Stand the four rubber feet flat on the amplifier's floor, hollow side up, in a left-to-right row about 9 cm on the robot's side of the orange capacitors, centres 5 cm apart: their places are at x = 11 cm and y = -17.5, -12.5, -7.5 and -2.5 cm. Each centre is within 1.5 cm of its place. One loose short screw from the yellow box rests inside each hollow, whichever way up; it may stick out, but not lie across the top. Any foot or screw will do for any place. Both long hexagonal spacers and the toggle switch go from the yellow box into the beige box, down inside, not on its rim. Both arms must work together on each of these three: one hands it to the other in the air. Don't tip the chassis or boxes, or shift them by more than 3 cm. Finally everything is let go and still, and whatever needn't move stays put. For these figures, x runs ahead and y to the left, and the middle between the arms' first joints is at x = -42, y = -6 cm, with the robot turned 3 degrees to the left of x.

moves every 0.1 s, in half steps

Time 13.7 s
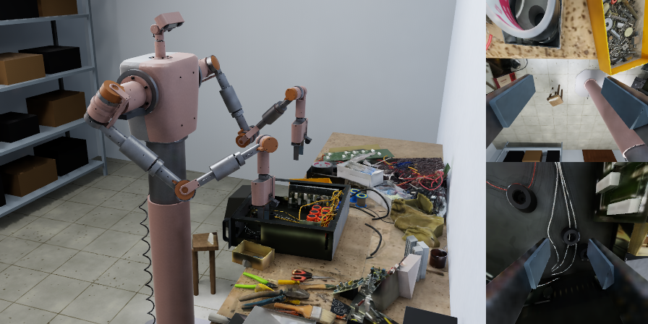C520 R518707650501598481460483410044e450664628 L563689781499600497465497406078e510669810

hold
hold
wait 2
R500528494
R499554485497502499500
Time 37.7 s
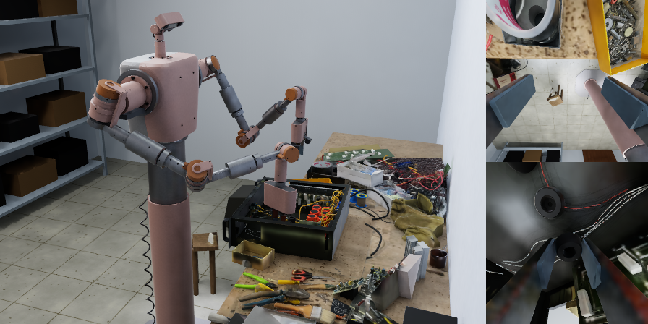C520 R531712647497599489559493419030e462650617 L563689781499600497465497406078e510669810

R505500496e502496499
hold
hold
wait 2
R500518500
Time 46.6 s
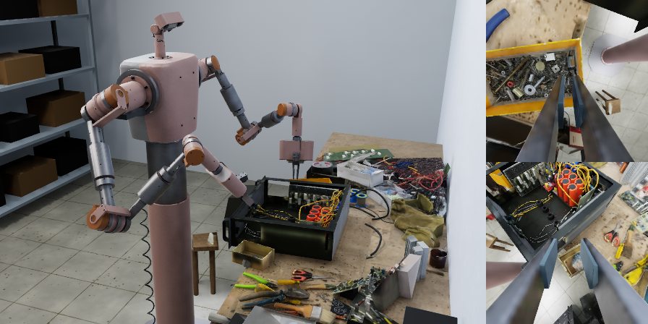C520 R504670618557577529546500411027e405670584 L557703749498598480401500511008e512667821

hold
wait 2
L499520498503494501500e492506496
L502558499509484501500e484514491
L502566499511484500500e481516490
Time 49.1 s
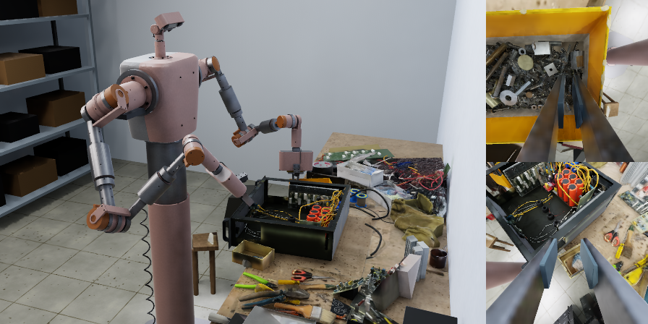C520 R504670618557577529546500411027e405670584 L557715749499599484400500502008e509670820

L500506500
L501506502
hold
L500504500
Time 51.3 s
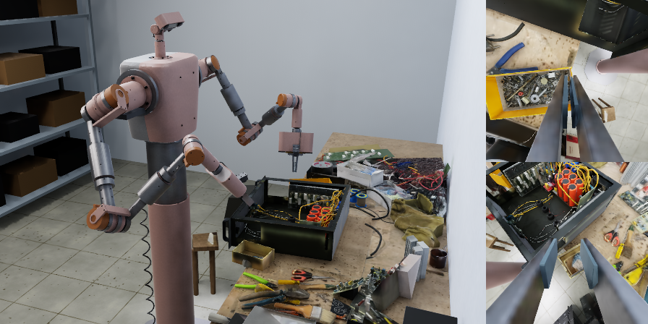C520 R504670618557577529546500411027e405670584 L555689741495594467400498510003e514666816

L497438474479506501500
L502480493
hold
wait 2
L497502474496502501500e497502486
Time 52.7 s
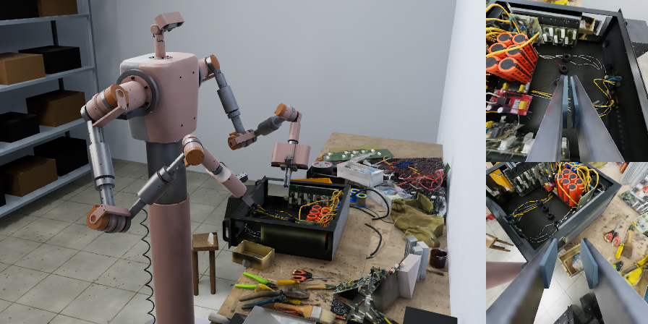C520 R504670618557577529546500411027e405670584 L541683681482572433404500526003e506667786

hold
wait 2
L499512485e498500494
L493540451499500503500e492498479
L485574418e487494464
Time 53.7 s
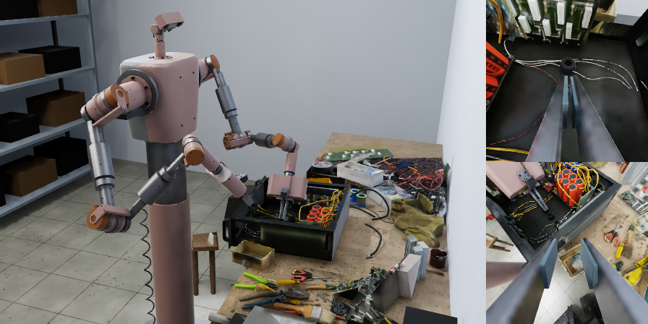C520 R504670618557577529546500411027e405670584 L535709658481571433403499526003e502664776

L489526483e494498489
L497506497
hold
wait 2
L498500488
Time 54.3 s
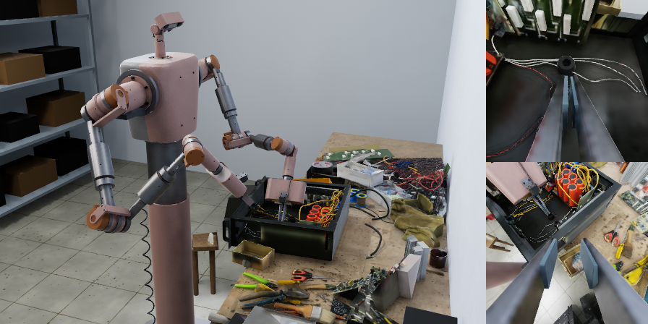C520 R504670618557577529546500411027e405670584 L534711656481572433403499526003e502664774

L495502476
L494504472e526480495
L494504472e531476497
L495504474
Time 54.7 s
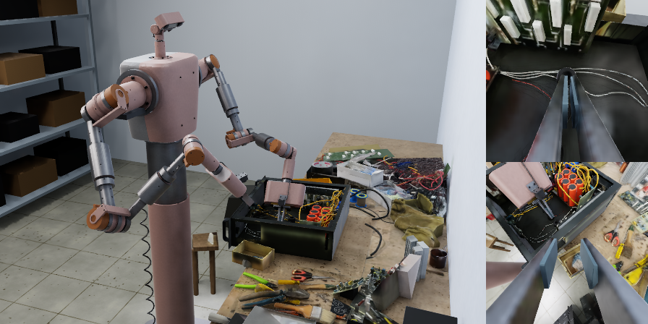C520 R504670618557577529546500411027e405670584 L533711651482572433403500526003e506660772

L495506474
L494504472e524474489
L496502482e528476500
L497504486
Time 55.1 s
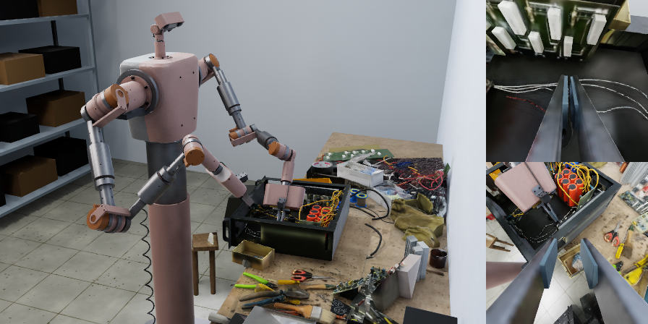C520 R504670618557577529546500411027e405670584 L532712646482572433403500526003e509656770

L498504484
L498506488
L498506494e518486504
L500504500502500499514e517490506
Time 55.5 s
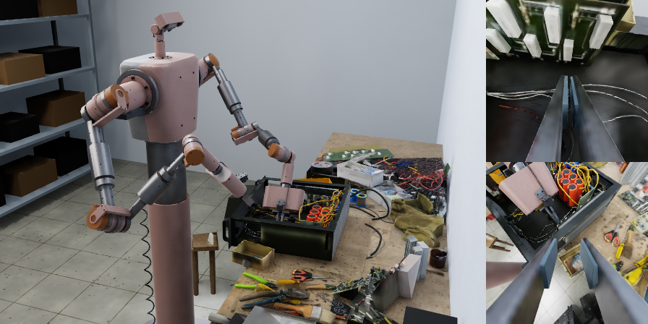C520 R504670618557577529546500411027e405670584 L531713643481572433403499526008e511653769

L501502504502500499506
hold
hold
hold
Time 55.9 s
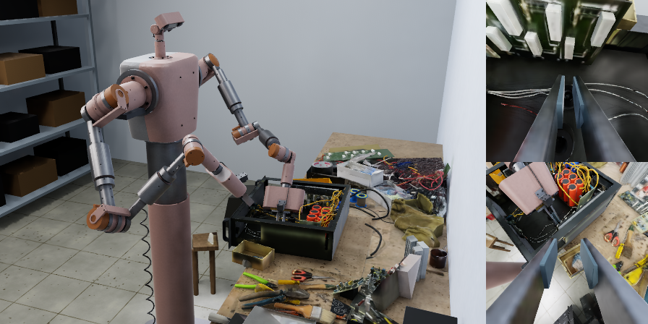C520 R504670618557577529546500411027e405670584 L532713644482572433403500526009e512652769

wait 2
L503468508
L504436516
L507434519510492498500
L508448523523482498500
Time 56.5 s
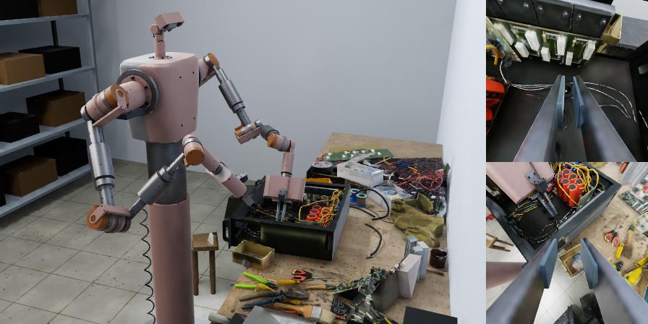C520 R504670618557577529546500411027e405670584 L533703647484576437402496520009e515651772

L504472511514492497500
L500490500e511488500
Le507492502
hold
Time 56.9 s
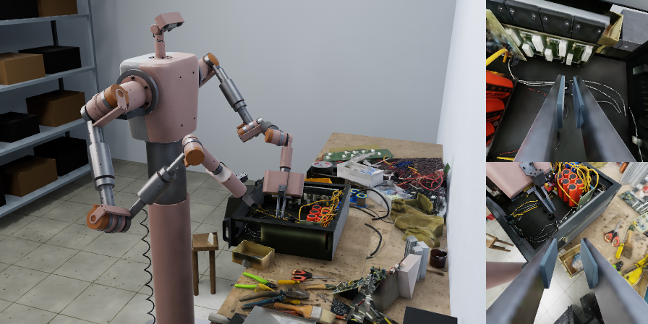C520 R504670618557577529546500411027e405670584 L533700648486578439402497518009e517649772

hold
hold
L505498509503498501500e504498505
L519494534508494504500e514496516
L536488568515492505500e528492535
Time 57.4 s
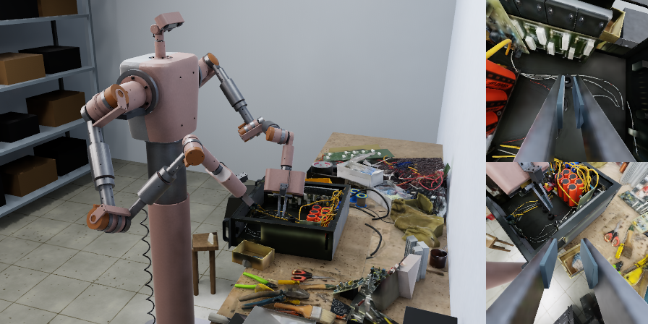C520 R504670618557577529546500411027e405670584 L535699653486581442401494515009e520648774

L552480602522488507500e539486549
L565470630526484507500e549480565
L569458654530480506500e553474576
L570446674534478505500e554468584
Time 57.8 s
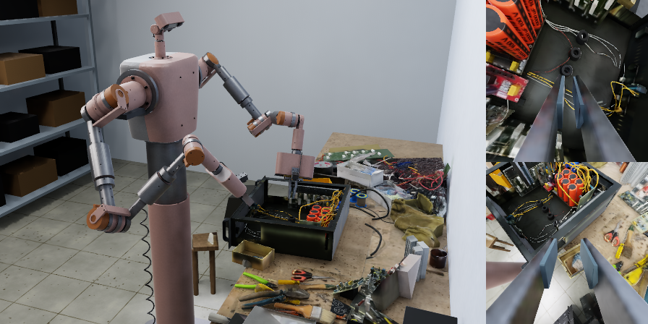C520 R504670618557577529546500411027e405670584 L547693682488590459401486500009e529644788

L566434687535478502500e551462588
L562426692536476500500e548456591
L554422693535474496500e542454591
L544422684534476494500e534454586
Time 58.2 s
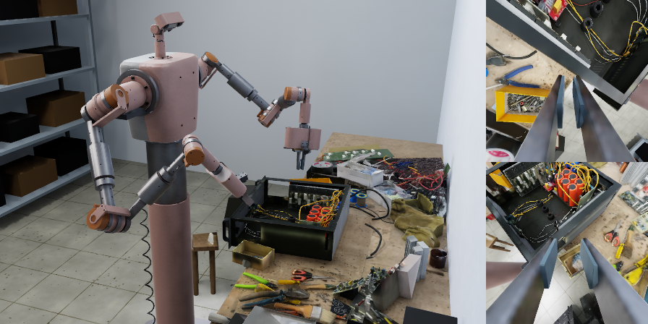C520 R504670618557577529546500411027e405670584 L559678722493598483403489478009e538636806

L533426667531478493500e526456576
L524434640524482491500e520462565
L515448605519486493500e512472549
L510470562511492496500e506482528
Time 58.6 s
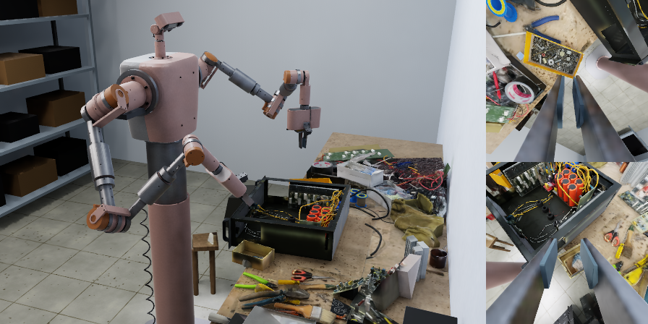C520 R504670618557577529546500411027e405670584 L563666749499600499407499464009e542629818

L505488524e502494512
L500498506
hold
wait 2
L503538497e493518505
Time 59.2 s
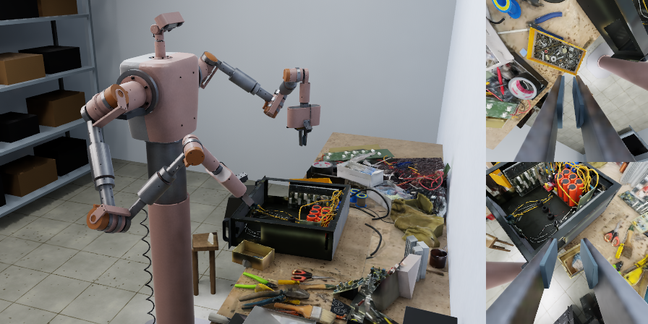C520 R504670618557577529546500411027e405670584 L564665750500600499407500464009e541630820

L504624494498498501500e473558519
L498688501e455588529
L491662510503500501500e460572523
L493576509e480532509
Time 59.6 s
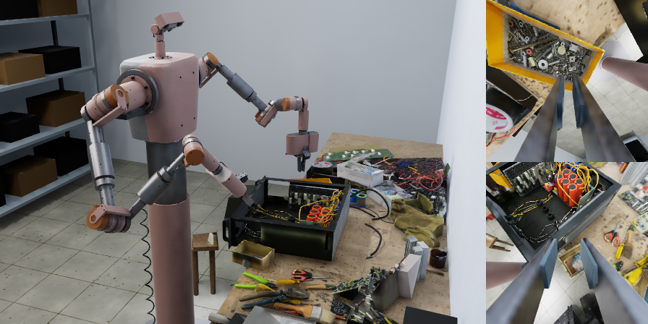C520 R504670618557577529546500411027e405670584 L563695750499600500407499464009e535642824

L497518503
L500500500
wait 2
L502514499497498499500e494508507
L504544499490492495500e478528527
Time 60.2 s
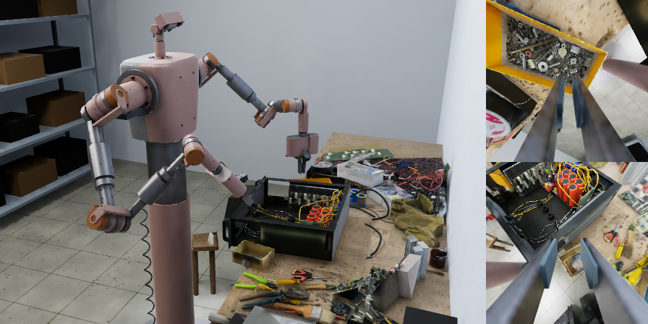C520 R504670618557577529546500411027e405670584 L564697749501600497407500463009e533644826

L502572499480488492500e461546551
L499584504477486489500e449554564
L496572508479488490500e449546559
L495548508487494494500e464530541
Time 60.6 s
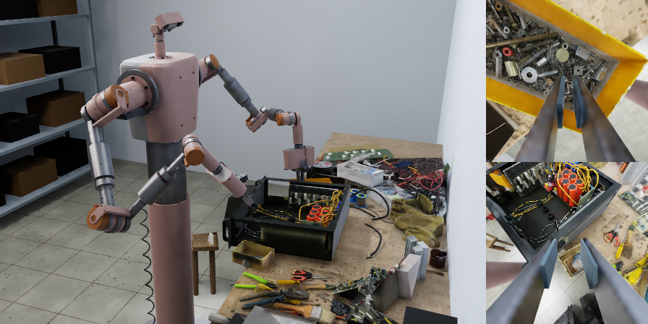C520 R504670618557577529546500411027e405670584 L564713750508598483411500455009e525653836

L496520506e485512518
L499504503
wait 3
L500502500
L500504500
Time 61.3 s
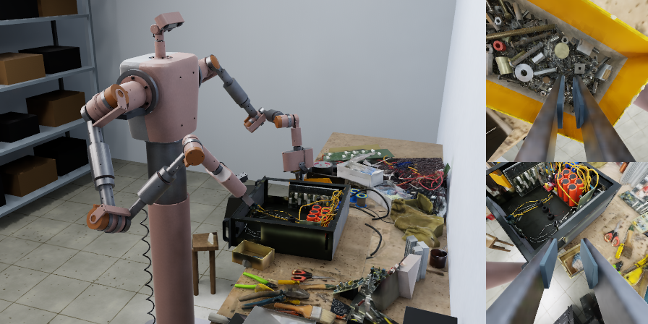C520 R504670618557577529546500411027e405670584 L563714750509598482411500455009e523654838

L500504500
L500506500
L500506500
L500504500
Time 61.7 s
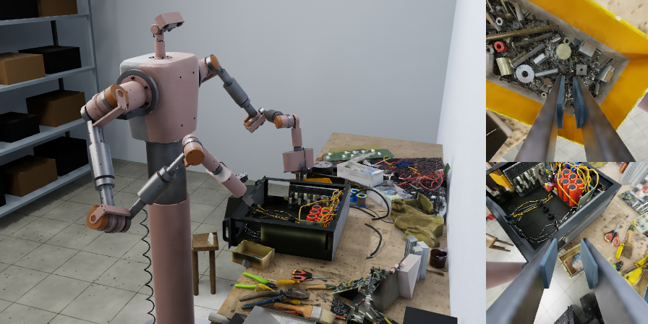C520 R504670618557577529546500411027e405670584 L564715750509598481411500454009e523654838

L500506500
L500506500
L498506501
L498506501
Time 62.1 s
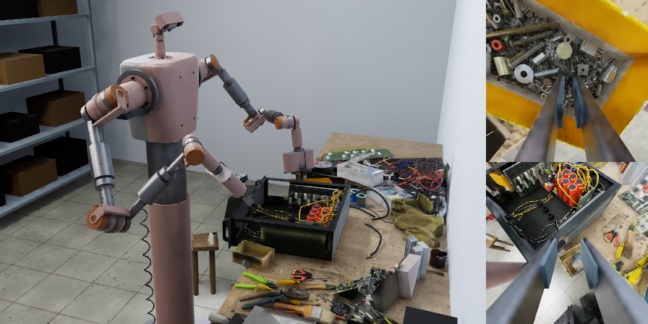C520 R504670618557577529546500411027e405670584 L564716750510598481411500454009e523655838

L500506500
hold
L500502500
L500500500
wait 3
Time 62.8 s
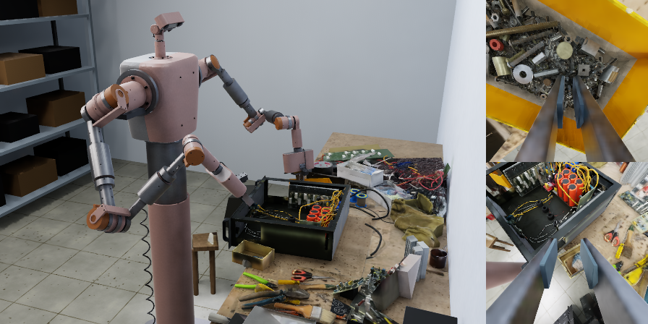C520 R504670618557577529546500411027e405670584 L564716750510598481411500454009e523655838

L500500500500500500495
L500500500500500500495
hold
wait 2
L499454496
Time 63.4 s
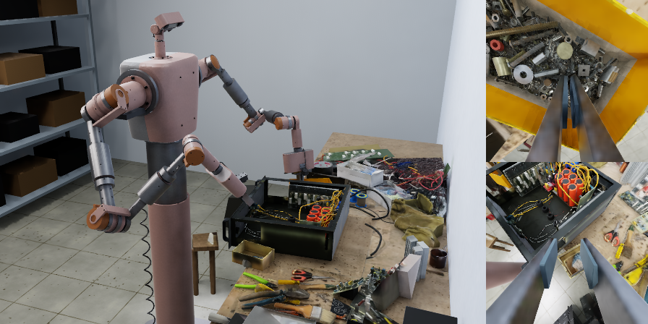C520 R504670618557577529546500411027e405670584 L564715751509598482411500454003e523654838

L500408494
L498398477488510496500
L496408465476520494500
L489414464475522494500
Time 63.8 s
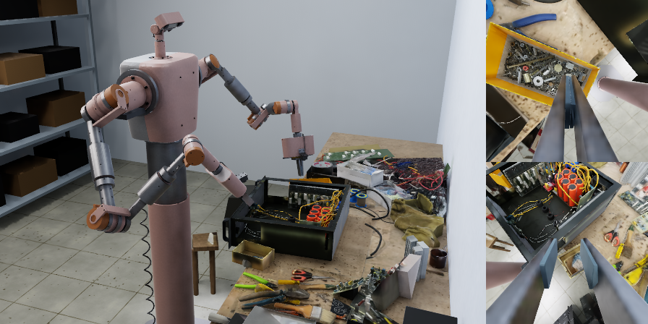C520 R504670618557577529546500411027e405670584 L562696745509595471407498463000e526650839

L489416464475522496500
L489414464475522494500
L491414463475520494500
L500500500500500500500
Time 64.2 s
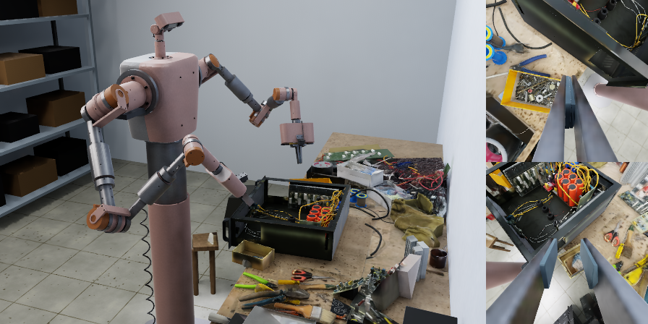C520 R504670618557577529546500411027e405670584 L561681739507589455403496476000e528647842

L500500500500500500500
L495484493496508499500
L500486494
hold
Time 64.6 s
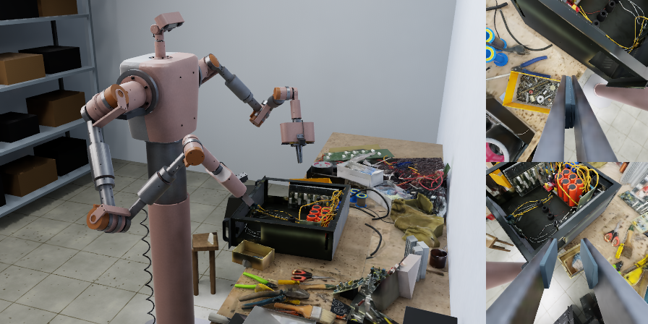C520 R504670618557577529546500411027e405670584 L560680738506589454402496478000e528646842

hold
hold
L501508508507494502509
L504518516517490505509
L506522517518490504500
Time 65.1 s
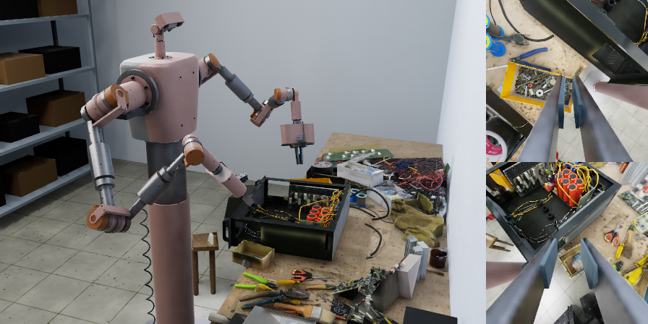C520 R504670618557577529546500411027e405670584 L561683741506592462404495473007e529646840

L503514509511494502500
L504514511512494504500
L506518515517492505500
L506518515517492505500
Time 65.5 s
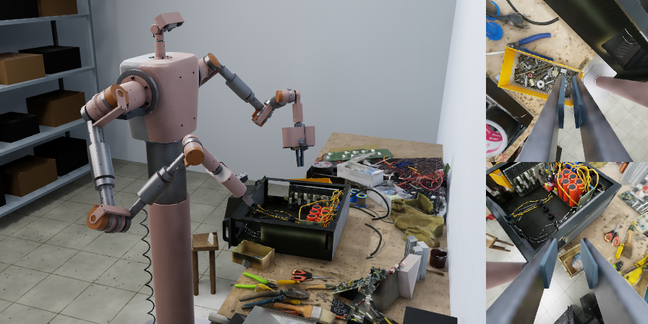C520 R504670618557577529546500411027e405670584 L562687744505596472406496467007e531644836

L504514511514494503500
L503514509511494502500
L503514509511494502500
L503512509510494503500
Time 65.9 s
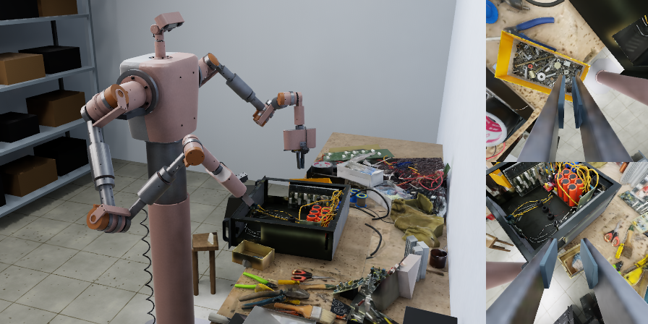C520 R504670618557577529546500411027e405670584 L562690746504598481407497463007e533643833

L503510508510494503500
L501510508510496503500
L503508508507496502500
L502506506505496502500
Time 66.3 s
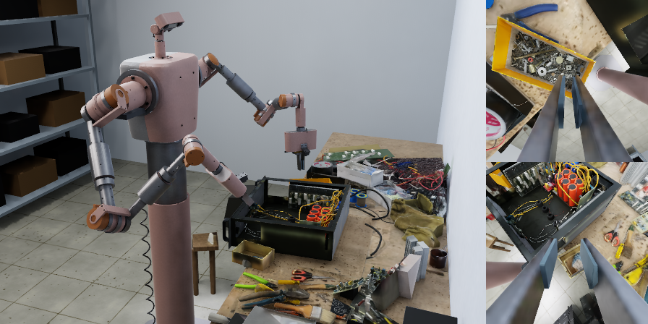C520 R504670618557577529546500411027e405670584 L563692748503599487409497460007e533643830

L501506504505498502500
L501506504507498502500
L501506504506496500500
L501506504504496501500
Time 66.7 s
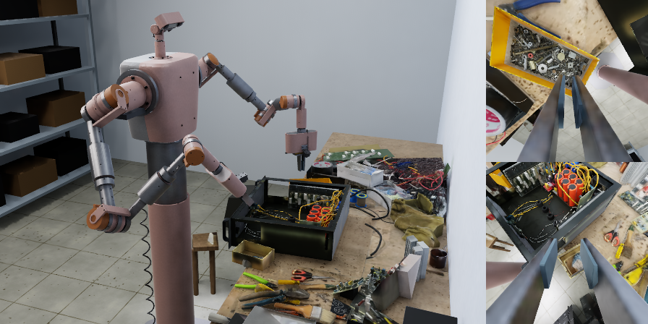C520 R504670618557577529546500411027e405670584 L563693749502600491409498458007e534643828

L501506504
L501504504503498501500e496510489
L501504504504498501500e494512485
L501502502504498501500
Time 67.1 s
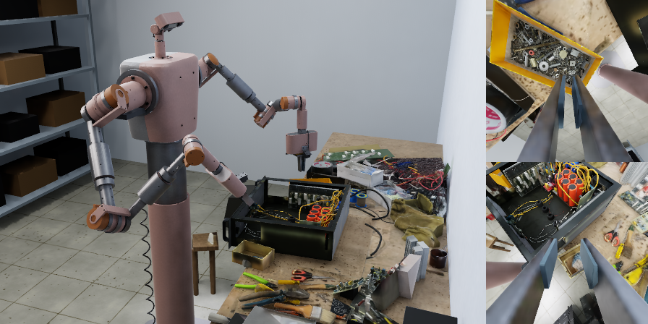C520 R504670618557577529546500411027e405670584 L563694749502600494410499456007e534644827

L501504502
L501504502503498501500
L501504504
L501502504503498501500
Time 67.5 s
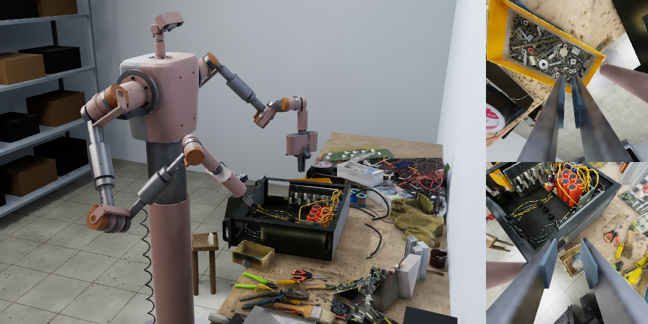C520 R504670618557577529546500411027e405670584 L563695750501600496411499455007e534644826

L501502502504498501500
L501504502504498501500
L501504502
L501504504503498501500
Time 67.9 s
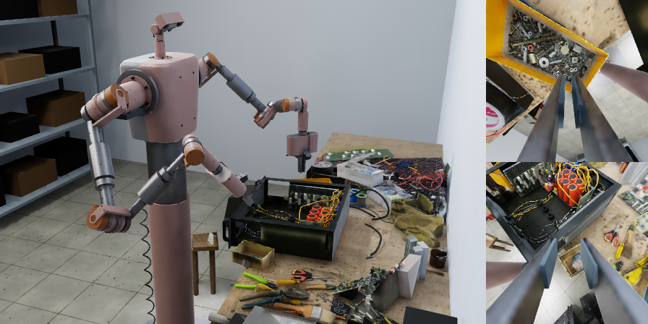C520 R504670618557577529546500411027e405670584 L564695751500600498411499454007e534644825

Le496510489
Le495510491
hold
hold
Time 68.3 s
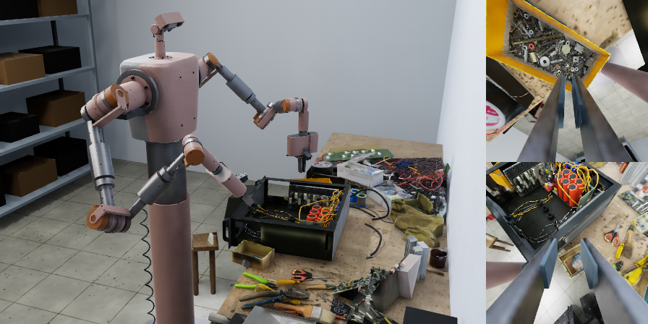C520 R504670618557577529546500411027e405670584 L564695751500600499411500454007e533645824

hold
L498508501500506500500e499504503
L496530499496520499500e493510515
L492556501491536499500e484516531
L485572506491544499500e478520540
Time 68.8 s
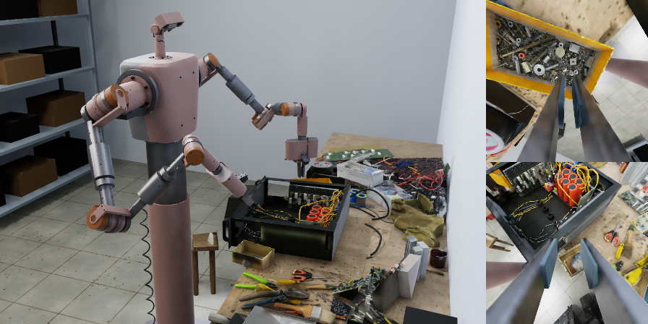C520 R504670618557577529546500411027e405670584 L563703750500600494404499473007e531647828

L481574507491546499500e479520542
L481562507492540496500e481516537
L488540507495524498500e486510524
L495516504498508501500e493504511
